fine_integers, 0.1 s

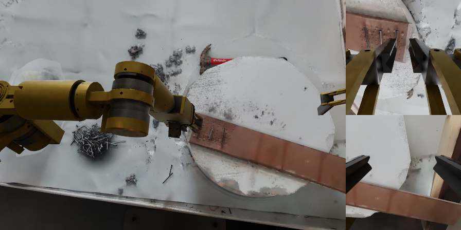R 432 -468 164, 0 1 -100, -1 -100 -1, 91. L 374 -61 163, 11 -23 -97, 14 97 -21, 21. Camera 123 -70 896, 36 8 -93, 6 -100 -6
43193,-46761,16431,-31347,199,-15,9100,37357,-6071,16339,1886,29945,-3341,2069

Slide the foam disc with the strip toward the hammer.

43178,-46763,16411,-31350,193,-13,9100,39296,-3267,18181,-784,30518,-3854,2218
